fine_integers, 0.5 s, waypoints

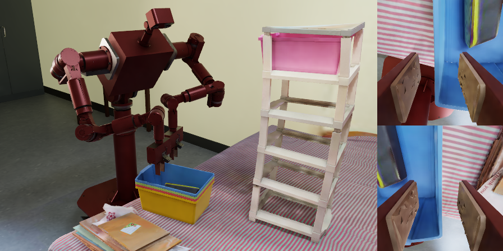R 358 -145 257, -1 1 -100, 38 -93 -1, 30. L 237 35 234, -1 1 -100, 39 -92 -1, 30. Camera 1510 -999 1000, -70 63 -34, 67 75 0
35761,-14465,25737,-30769,-6003,113,3027,23719,3459,23423,-30687,-6159,61,2977

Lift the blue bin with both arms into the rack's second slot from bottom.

35568,-14576,20706,-30816,-5863,-31,3000,23236,3438,18282,-29838,-5918,322,3000
